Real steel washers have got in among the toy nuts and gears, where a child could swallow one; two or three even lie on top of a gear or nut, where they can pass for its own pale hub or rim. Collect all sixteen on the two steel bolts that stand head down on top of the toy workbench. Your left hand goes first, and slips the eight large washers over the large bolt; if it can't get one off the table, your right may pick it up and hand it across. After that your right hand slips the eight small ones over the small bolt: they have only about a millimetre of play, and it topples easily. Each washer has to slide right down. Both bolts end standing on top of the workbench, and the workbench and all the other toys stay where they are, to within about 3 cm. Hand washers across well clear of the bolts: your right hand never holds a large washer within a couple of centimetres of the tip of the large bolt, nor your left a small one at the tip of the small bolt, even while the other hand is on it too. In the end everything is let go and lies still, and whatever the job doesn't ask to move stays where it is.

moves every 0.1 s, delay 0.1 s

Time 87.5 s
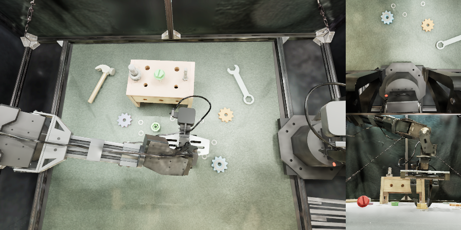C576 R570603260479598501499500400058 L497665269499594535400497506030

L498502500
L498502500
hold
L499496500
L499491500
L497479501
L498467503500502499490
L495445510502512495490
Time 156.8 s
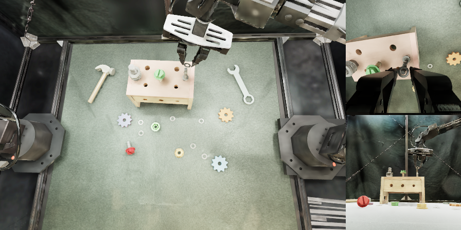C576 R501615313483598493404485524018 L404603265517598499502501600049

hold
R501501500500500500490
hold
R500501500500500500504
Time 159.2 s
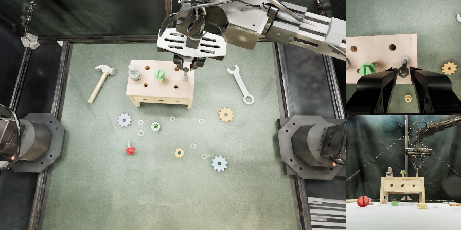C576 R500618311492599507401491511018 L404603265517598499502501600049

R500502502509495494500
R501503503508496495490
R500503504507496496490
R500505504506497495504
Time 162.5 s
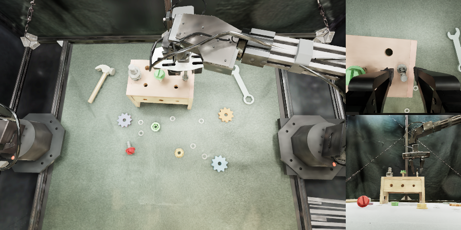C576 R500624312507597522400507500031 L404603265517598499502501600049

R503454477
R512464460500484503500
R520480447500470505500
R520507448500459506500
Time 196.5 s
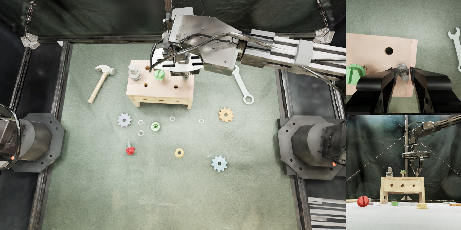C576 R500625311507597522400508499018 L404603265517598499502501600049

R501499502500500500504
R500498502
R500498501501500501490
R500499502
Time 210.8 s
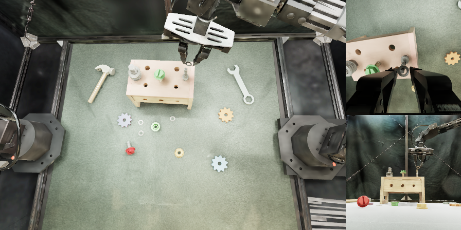C576 R502615313484598493404486524018 L404603265517598499502501600049

R497503498
R498502498
hold
hold
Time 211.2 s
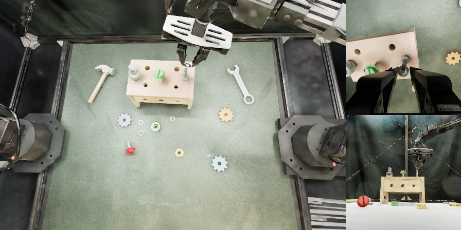C576 R501616313484598493404486524018 L404603265517598499502501600049

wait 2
R499500499
R499501499500499501490
R498502498
R499503498
R500503497
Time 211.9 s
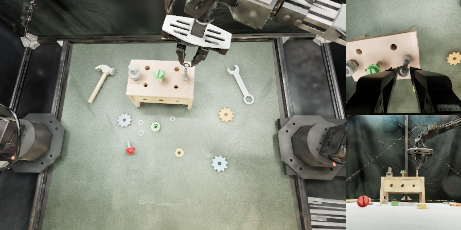C576 R500615313483598494404485524018 L404603265517598499502501600049

R500503496
R501503496499498499490
R500503495
R501504496
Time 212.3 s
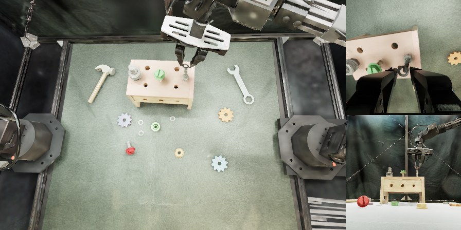C576 R500616312483598494404485523018 L404603265517598499502501600049

R500504495
R501504496500498498490
R501505496501498498490
R502505497503497497490
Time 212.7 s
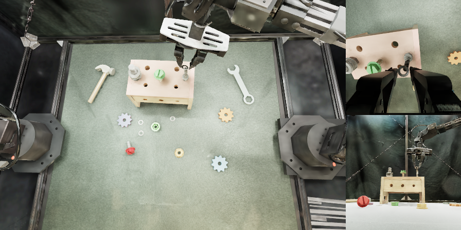C576 R499616311484598494403485522018 L404603265517598499502501600049

R501504497504496496490
R502504498506495496490
R502504499508495495490
R502504499509494495490
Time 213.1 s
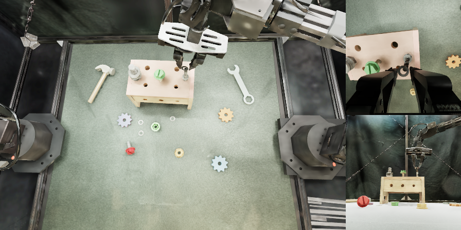C576 R499616311487599499402487517018 L404603265517598499502501600049

R501504498510493494490
R502504498510493493490
R502505499510494493490
R502506501508495493490
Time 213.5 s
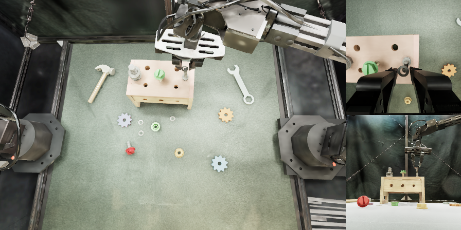C576 R499617311492599511401491508018 L404603265517598499502501600049

R503507501507495494490
R503510501505496494490
R503512501504497493490
R504515500503498493490
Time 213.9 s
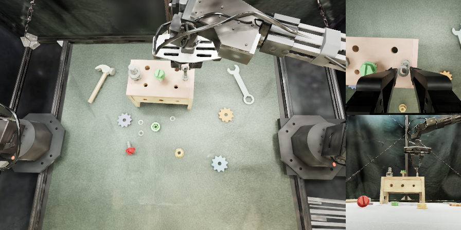C576 R499617311497598519400496503018 L404603265517598499502501600049

R500500500500500500490
R500500500500500500490
R501503501
R501502501
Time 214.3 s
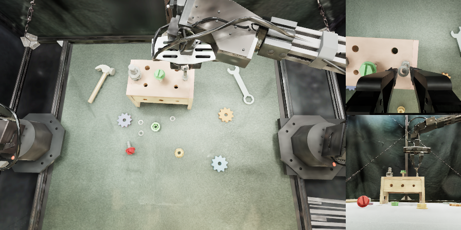C576 R499617311498598521400497501018 L404603265517598499502501600049

R501502501
R502503501
R502503501
R501502501
R501502500
R501502500
R502499501
R503496502
R504494502494504502490
R504493503490507505490
R505493506485511509490
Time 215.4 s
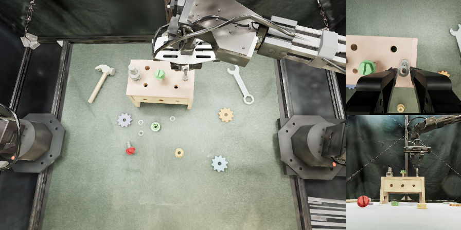C576 R500617311498599516400497505018 L404603265517598499502501600049

R506493507482513511490
R506492506484512510490
R505491504487509509490
R505490502492506507490
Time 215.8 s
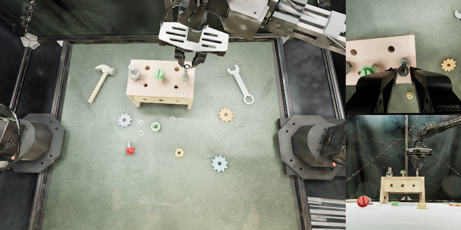C576 R501617313490600499402491518018 L404603265517598499502501600049

R504490500494504506490
R503492500497502504490
R503492500499501503490
R503493501
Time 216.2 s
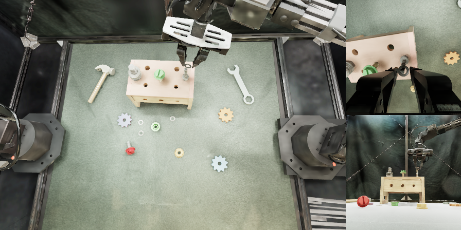C576 R501616313486599492404488524018 L404603265517598499502501600049

R503492500
R503493501
R502495501
R501497501
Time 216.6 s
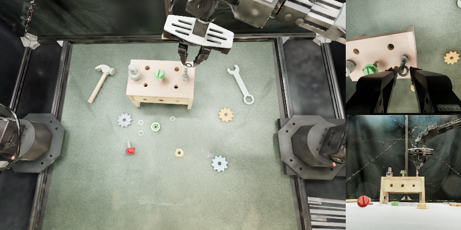C576 R502615313484598492404487524018 L404603265517598499502501600049

hold
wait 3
R499502500
R497503499
R497504498
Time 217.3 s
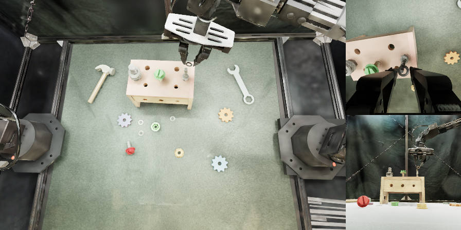C576 R502615313484598493404486524018 L404603265517598499502501600049

R497504497
R497504498
R498504498
R499504498
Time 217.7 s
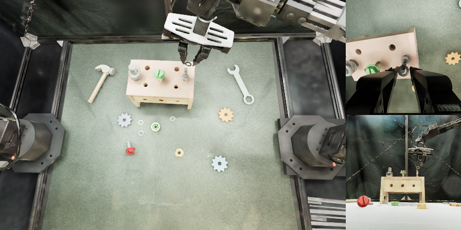C576 R502615313483598493404485524018 L404603265517598499502501600049

R499504498
R499504498
R499504498
R499504498
R498503498
R499502499
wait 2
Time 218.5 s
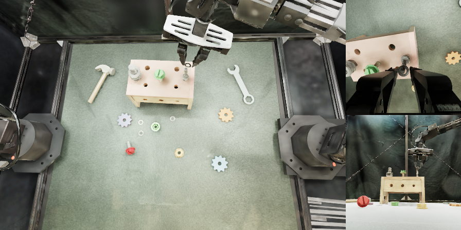C576 R501616313484598493404486524018 L404603265517598499502501600049

hold
R499501499
R498502498500499499490
R497502498
R497502498
R497499499501499501490
R497498499
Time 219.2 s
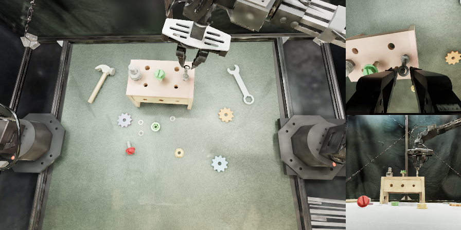C576 R501617312485599492404487523018 L404603265517598499502501600049

R498498498
R498498498
R498500498500499500490
R499500498
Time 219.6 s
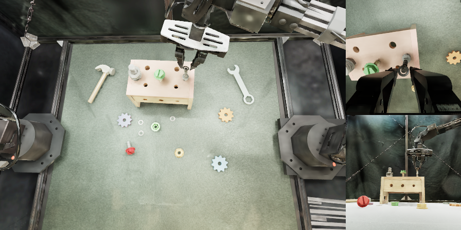C576 R500617311485599493403487522018 L404603265517598499502501600049

R499500498500498499490
R499500498501498500490
R499500499504497499490
R498499500506496499490
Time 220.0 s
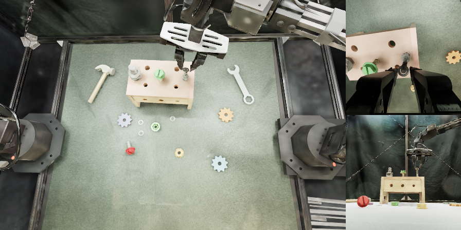C576 R500618311486599493403488521018 L404603265517598499502501600049

R500499499508495497490
R499499499508494496490
R499500499510493495490
R500500499511493495490
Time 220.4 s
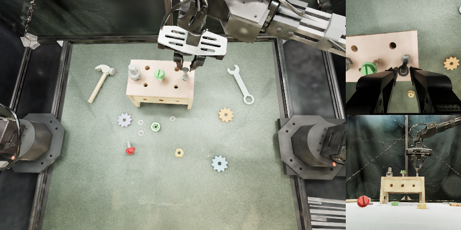C576 R500618311490599501402490515018 L404603265517598499502501600049

R499500500511493495490
R500501501510494495490
R501502502508495495490
R501504502507495495490
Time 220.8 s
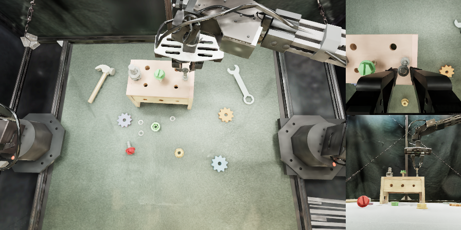C576 R499618310496599513400495506018 L404603265517598499502501600049

R502506503506496494490
R502507503506496494490
R501507502504497495490
R500508502503498496490
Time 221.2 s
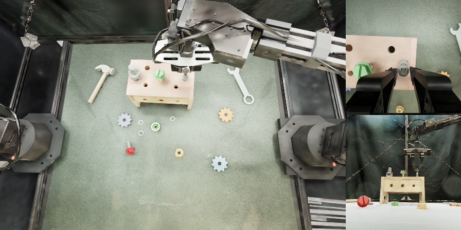C576 R500620311501598519400500502018 L404603265517598499502501600049

R500508501502498496490
R501505501501499497490
R501504501501499498490
R501505502501499498490
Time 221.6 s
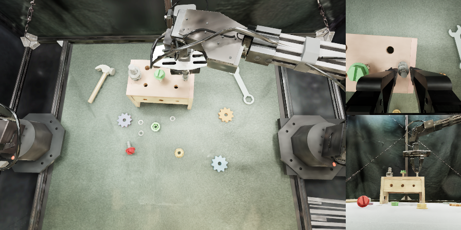C576 R500623311504598520400504501018 L404603265517598499502501600049

R500507501502498497490
R500506501502498497490
R501503500
hold
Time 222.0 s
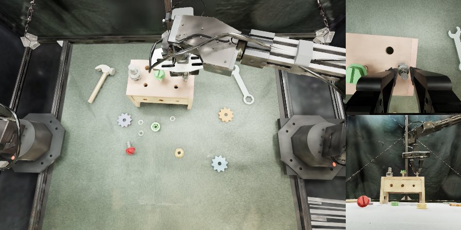C576 R500625311507597522400507499018 L404603265517598499502501600049

hold
hold
hold
hold
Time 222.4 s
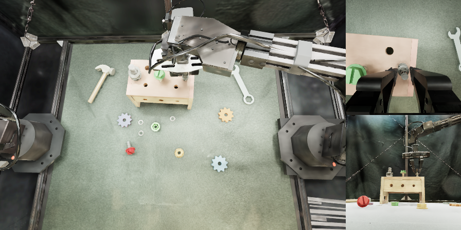C576 R500625311507597522400507499018 L404603265517598499502501600049

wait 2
R500500500500500500514
R500500500499500500514
R500500500499500500511
hold
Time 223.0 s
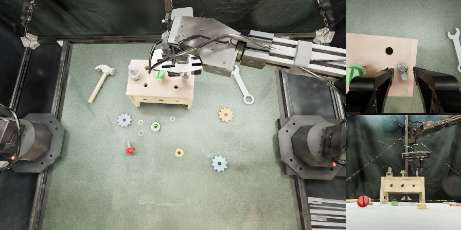C576 R500625311507597522400508499030 L404603265517598499502501600049

hold
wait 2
R499491499
R499482497
R494471482
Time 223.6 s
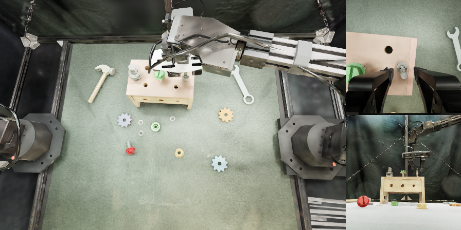C576 R500623311508597521400509499031 L404603265517598499502501600049

R490463467
R483476444502489504500
R479492430503480506500
R476511429504471508500
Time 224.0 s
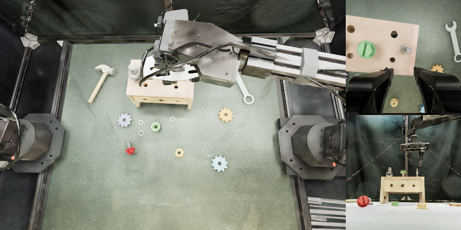C576 R497617299506597522401508493031 L404603265517598499502501600049

R476524434504465508500
R475541451504463508500
R474552465504464509500
R474556479504470508500
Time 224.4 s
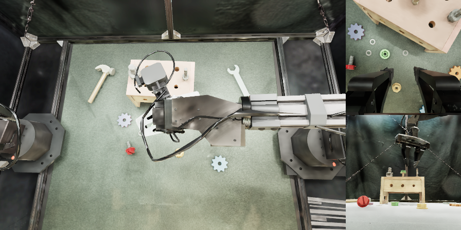C576 R488628277488596525412501452031 L404603265517598499502501600049

R476558487503475506500
R482547491502485503500
R487536492501493502500
R492523493501497501500
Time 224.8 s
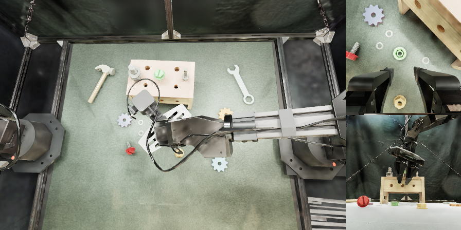C576 R480646273476594523427498431031 L404603265517598499502501600049

R494516494
R497509496
R498504497
R499500497
